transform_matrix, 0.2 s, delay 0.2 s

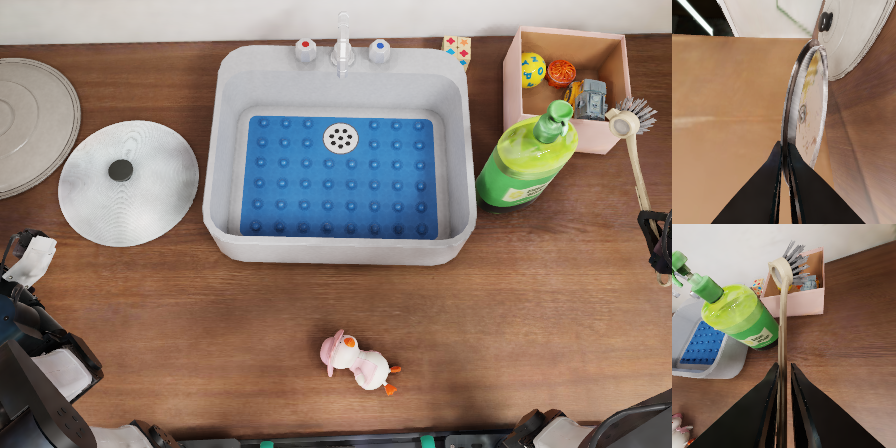R 296 -424 190, 77 22 -61, 0 -94 -33, 13. L 276 521 168, 64 76 -4, -4 -2 -100, 6. Camera 31 16 894, 36 -2 -93, -3 -100 1
right matrix: 0.643 0.004 0.766 0.296 -0.253 -0.943 0.217 -0.424 0.723 -0.334 -0.605 0.190; gripper: 0.013
left matrix: 0.764 -0.043 0.644 0.276 -0.645 -0.015 0.764 0.521 -0.023 -0.999 -0.039 0.168; gripper: 0.006

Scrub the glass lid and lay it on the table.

right matrix: 0.629 0.130 0.766 0.267 0.116 -0.991 0.072 -0.459 0.768 0.044 -0.639 0.052; gripper: 0.000
left matrix: 0.776 -0.048 0.629 0.271 -0.630 -0.091 0.771 0.506 0.020 -0.995 -0.101 0.143; gripper: 0.020
